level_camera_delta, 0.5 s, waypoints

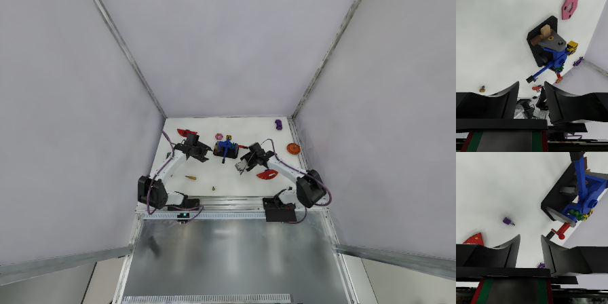R 118 872 423, -45 85 27, -47 -49 74, 47. L -144 815 439, 29 86 42, 45 -51 73, 56. Camera 970, -2 87 49, 100 2 0

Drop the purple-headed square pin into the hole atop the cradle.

R509517464509471455499 L500500500500500500501
